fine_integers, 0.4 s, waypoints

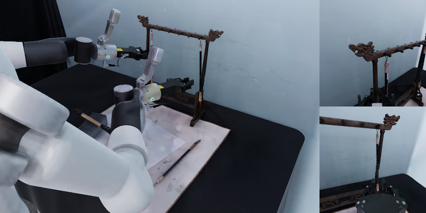R 657 -90 196, 95 -29 -4, -29 -95 9, 20. L 711 141 229, 88 -43 -20, -45 -89 -4, 14. Camera -110 -555 657, 67 52 -53, 61 -79 0
65686,-8953,19638,20793,-2140,19678,1978,71124,14094,22874,21831,-5477,17936,1410

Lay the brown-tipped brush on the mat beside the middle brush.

70432,-10494,19484,20758,-1998,19753,2026,71121,14087,22875,21833,-5477,17935,724
